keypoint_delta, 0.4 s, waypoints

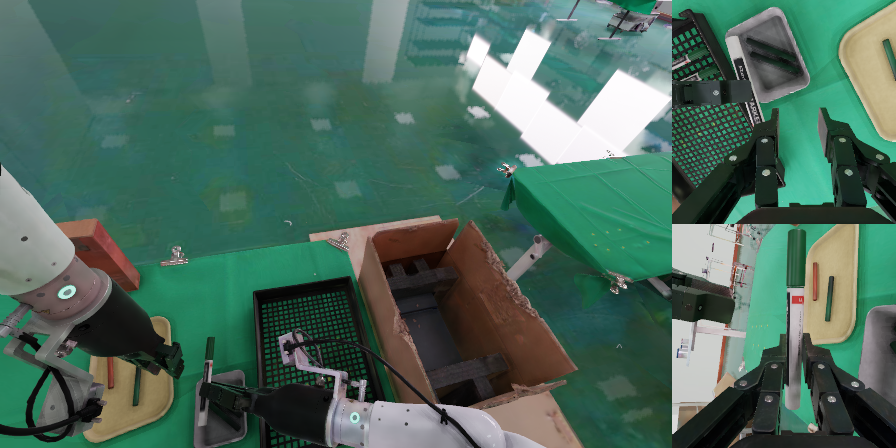R -176 599 122, -91 34 22, 38 90 22, 13. L -238 546 141, 8 100 -4, -98 8 16, 32. Camera 778, 6 75 65, 100 -7 0

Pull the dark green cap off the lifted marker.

R465507456506471531489452520 L500500500497501502505500500
